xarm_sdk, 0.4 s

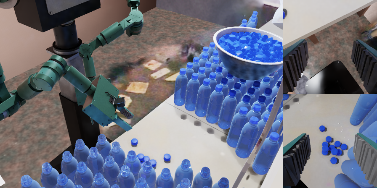R 498 -200 241, 56 36 -75, 55 -84 0, 51. L 289 -141 83, 46 -34 -82, -59 -81 0, 51. Base. Camera 920 -695 873, -47 63 -62, 80 59 0
right.set_servo_cartesian([498.4, -199.7, 241.1, 179.8, -41.8, 33.3])
right.set_gripper_position(541)
left.set_servo_cartesian([288.8, -141.4, 83.4, 179.8, -34.7, -36.0])
left.set_gripper_position(541)
base.move(0.0, 0.0, 0.0)

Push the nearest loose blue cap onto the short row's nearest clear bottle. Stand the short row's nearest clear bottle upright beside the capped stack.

right.set_servo_cartesian([498.3, -199.7, 241.0, 179.9, -41.8, 33.3])
right.set_gripper_position(525)
left.set_servo_cartesian([289.0, -141.3, 83.4, 179.8, -34.8, -36.0])
left.set_gripper_position(527)
base.move(20.6, -1.6, 0.0)
